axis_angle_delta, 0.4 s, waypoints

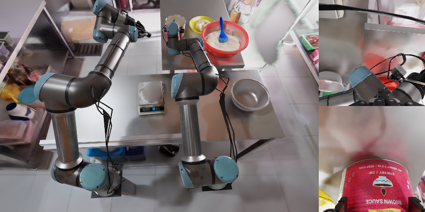R 1015 -163 166, 75 -14 -64, 19 98 1, 88. L 765 25 344, 8 -77 -64, 100 9 1, 1. Camera -113 -4 1056, 48 -1 -88, -5 -100 -2

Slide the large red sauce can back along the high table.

right position: 0.6 0.2 -0.4; rotation: -0.61 -0.07 -0.79 0.8
left position: -0.3 0.3 0.5; rotation: -0.85 0.52 0.10 0.1; gripper: 0.0
